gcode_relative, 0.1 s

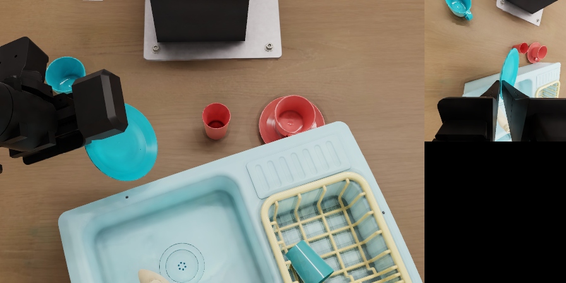R 307 -134 195, -17 37 -91, -14 91 39, 2. Camera 539 11 787, -36 1 -93, 2 100 0

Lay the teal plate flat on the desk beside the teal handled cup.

G91 G1 X-12.3 Y-13.5 Z-28.6 A4.5 B0.1 C0.1 S0.0
